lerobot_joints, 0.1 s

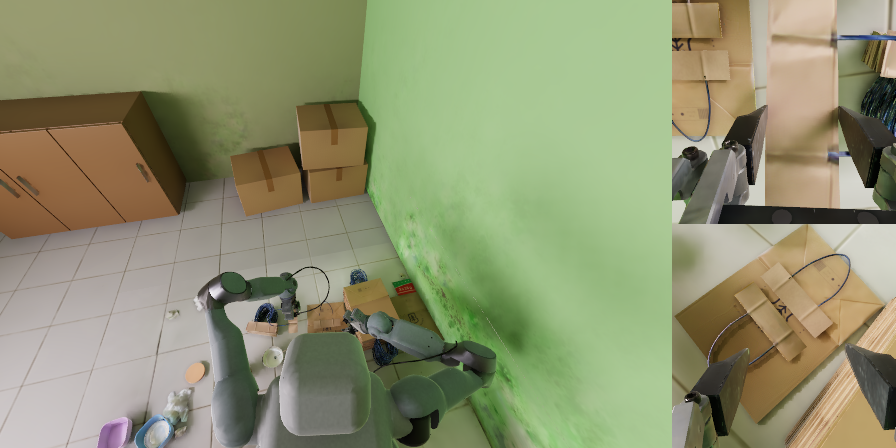R joints -21 33 -47 112 51 -41 1, 410 -100 246, 34 39 -85, 83 -54 8, 64. L joints -35 -68 116 -80 13 -25 32, 487 173 208, 0 0 -100, -5 100 0, 47. Camera -73 -1 1545, 66 -4 -75, -4 -100 3
{"right_j1.pos": -21.1, "right_j2.pos": 32.7, "right_j3.pos": -47.1, "right_j4.pos": 112.0, "right_j5.pos": 51.3, "right_j6.pos": -41.5, "right_j7.pos": 1.4, "right_grip.pos": 63, "left_j1.pos": -35.1, "left_j2.pos": -68.2, "left_j3.pos": 115.9, "left_j4.pos": -80.1, "left_j5.pos": 12.7, "left_j6.pos": -25.1, "left_j7.pos": 32.4, "left_grip.pos": 46}

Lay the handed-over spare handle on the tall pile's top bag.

{"right_j1.pos": -6.8, "right_j2.pos": 36.1, "right_j3.pos": -59.6, "right_j4.pos": 107.5, "right_j5.pos": 53.3, "right_j6.pos": -41.5, "right_j7.pos": -3.6, "right_grip.pos": 64, "left_j1.pos": -33.5, "left_j2.pos": -66.3, "left_j3.pos": 112.6, "left_j4.pos": -79.9, "left_j5.pos": -6.7, "left_j6.pos": -9.9, "left_j7.pos": 41.5, "left_grip.pos": 39}
